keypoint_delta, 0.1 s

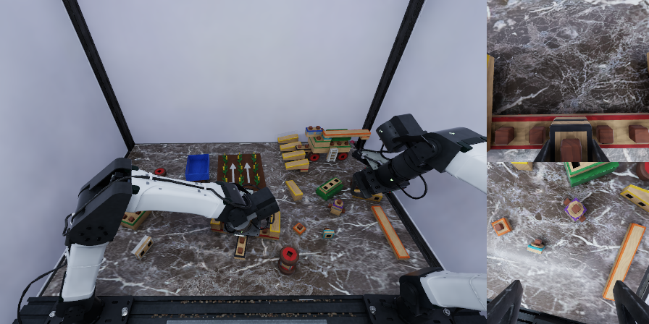R 331 460 421, -12 91 40, 96 0 28, 71. L -4 611 408, 7 88 48, 99 0 -15, 31. Camera 660, -1 65 76, 100 1 0

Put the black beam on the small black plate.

R500500500496500499504500502 L501495500469500506530500497
